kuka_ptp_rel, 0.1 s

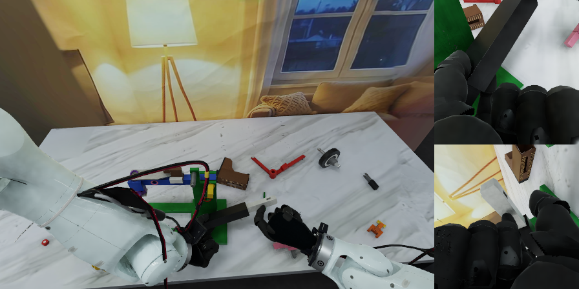R joints -86 -32 39 -99 -109 22 -29, 399 -148 119, 62 34 -71, -32 -71 -62, 29, tips 13 -125 204, 25 -151 201, -1 -111 118, 8 -116 107, 22 -114 97. L joints -4 -71 59 -109 158 -28 -5, 398 16 89, 94 -30 -14, -26 -42 -87, 26, tips -11 138 198, -4 163 190, -10 125 107, -2 127 93, 8 125 80. Camera 77 -4 704, 72 -1 -70, -4 -100 -2

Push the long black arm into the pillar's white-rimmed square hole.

R: PTP_REL {A1 1.09, A2 0.15, A3 -0.18, A4 -0.11, A5 -0.43, A6 -2.74, A7 0.89}
R: GRIP(28.1)
L: PTP_REL {A1 -0.76, A2 0.64, A3 1.35, A4 -0.33, A5 1.07, A6 0.07, A7 -0.21}
L: GRIP(0.0)
